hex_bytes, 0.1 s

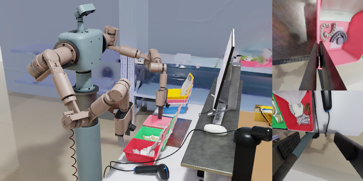R -59 748 1341, -2 97 23, -34 21 -92, 81. L 158 849 1816, -7 98 -20, -33 -21 -92, 1. Camera 924, 0 34 94, 100 0 0

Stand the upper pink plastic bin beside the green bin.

8008008008008008000147F97F282D800800800FFF
